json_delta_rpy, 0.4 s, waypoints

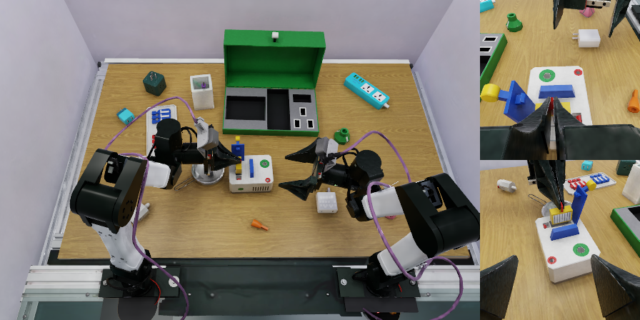R 259 -73 134, 25 97 1, 97 -25 0, 82. L 301 57 118, 5 -100 -6, -100 -5 -2, 3. Camera -172 50 947, 49 0 -87, 0 -100 0

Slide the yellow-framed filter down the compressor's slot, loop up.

{"right": {"rotation": {"roll": 0.0, "pitch": 0.1, "yaw": 0.0}, "grip": 1.00}, "left": {"position": {"x": 0.0, "y": 0.3, "z": -10.5}, "rotation": {"roll": 0.1, "pitch": 1.6, "yaw": 0.0}, "grip": 0.00}}
